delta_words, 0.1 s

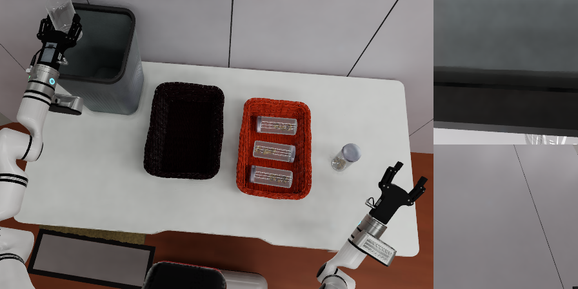R 471 874 229, 53 -41 74, 85 19 -50, 62. L -371 744 582, 18 -6 98, -98 7 18, 59. Camera 1110, 0 94 33, 100 0 0

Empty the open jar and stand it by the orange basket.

L up 2 tipaway 1 tipleft 1 close 17
